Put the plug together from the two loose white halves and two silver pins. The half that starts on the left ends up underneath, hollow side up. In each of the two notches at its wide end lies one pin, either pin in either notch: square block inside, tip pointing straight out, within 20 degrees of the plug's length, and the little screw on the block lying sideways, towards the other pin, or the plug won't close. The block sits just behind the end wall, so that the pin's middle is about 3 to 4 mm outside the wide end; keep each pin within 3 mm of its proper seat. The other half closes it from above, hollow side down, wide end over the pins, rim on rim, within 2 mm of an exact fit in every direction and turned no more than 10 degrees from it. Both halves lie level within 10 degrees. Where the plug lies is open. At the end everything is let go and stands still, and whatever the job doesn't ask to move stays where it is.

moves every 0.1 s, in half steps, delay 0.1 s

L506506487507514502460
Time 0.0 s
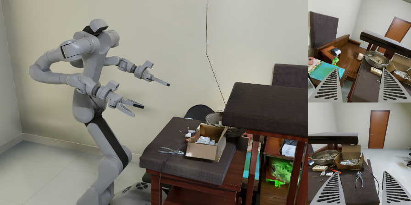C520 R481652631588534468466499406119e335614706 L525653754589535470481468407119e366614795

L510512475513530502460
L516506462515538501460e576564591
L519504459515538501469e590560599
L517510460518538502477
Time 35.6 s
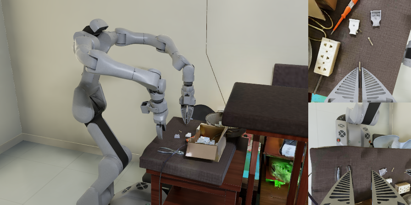C520 R512686631511593536533463587054e431589601 L551699699500600498401501515006e515574762

L474500435
L473500433497496499500
L473500433
L472502436498496501500
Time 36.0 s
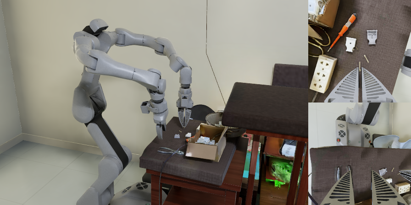C520 R512686631511593536533463587054e431589601 L546699686500600496401501512006e513576752

L473500433
L475500439497496499500
L483500459
L486502469e484494468
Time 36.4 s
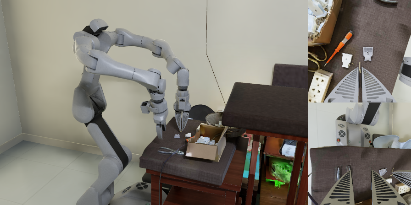C520 R512686631511593536533463587054e431589601 L541699675500600495401501510006e510578743

L489500470e481492465
L497492463497500499500
L497494469
L495496474
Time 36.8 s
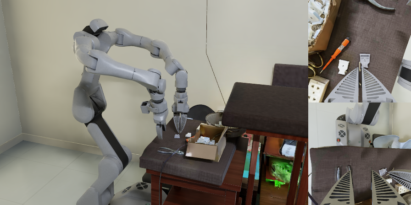C520 R512686631511593536533463587054e431589601 L538700670500600495400500509006e506577737

L496496478499500498500
L498498484
L500498487
L502498489499498498500
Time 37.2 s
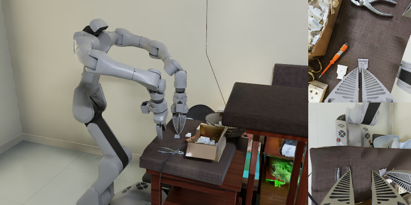C520 R512686631511593536533463587054e431589601 L537700666500600494400500509006e504577734

L502498487
L503498490e490488484
L504498494e491486488
L512492491
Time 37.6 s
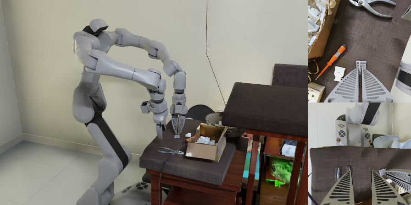C520 R512686631511593536533463587054e431589601 L535700665499600495400500507006e503577732

L508494493
L507496495
L505496496
L506496498
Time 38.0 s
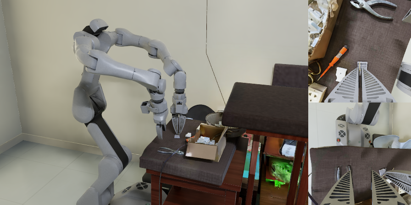C520 R512686631511593536533463587054e431589601 L536700664500600494400501508006e502576731

hold
hold
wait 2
L498502494
L498506490
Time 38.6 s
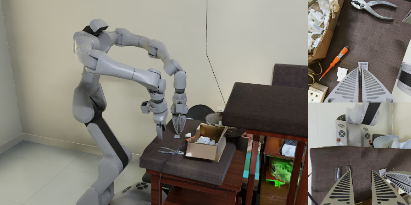C520 R512686631511593536533463587054e431589601 L536699664500600494400501508006e502576731

L497506492
L498506494
L499506492500502500500
L499508492
